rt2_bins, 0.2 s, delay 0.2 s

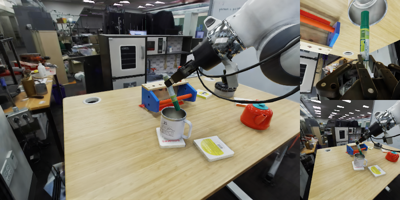R 599 351 210, 61 36 -70, -51 86 0, 18. Camera 247 643 367, 76 -47 -44, -51 -86 4

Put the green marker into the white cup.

0 127 128 119 129 127 127 254
